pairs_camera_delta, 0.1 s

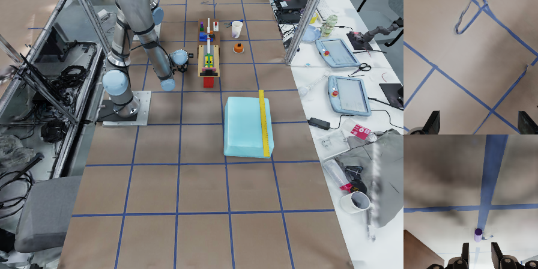R -121 -535 1410, -1 -38 92, -100 2 0, 29. L -71 -1153 1473, 1 49 87, 63 67 -38, 87. Camera 997, -1 -49 -87

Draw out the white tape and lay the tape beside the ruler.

R: position x=+0 y=+1 z=-3 rotation rx=+0.0 ry=+0.1 rz=+0.0 grip=-1 | L: grip=+1
